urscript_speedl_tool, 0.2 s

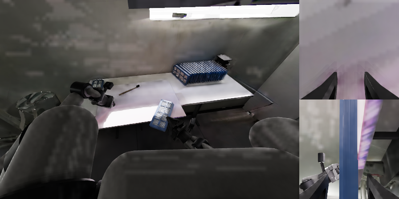R 92 477 325, -61 0 79, 0 100 1, 43. L -242 475 450, 14 86 48, 96 -1 -28, 30. Base. Camera 498, -1 70 72, 100 1 0

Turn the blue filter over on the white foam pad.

speedl(in_tool([0.001, 0.006, 0.000, 0.00, 0.00, 0.00]), a=5) # right
rq_move(107) # right
speedl(in_tool([0.000, 0.000, 0.000, 0.00, 0.00, 0.00]), a=5) # left
rq_move(170) # left
set_base([0.000, 0.000, 0.00])
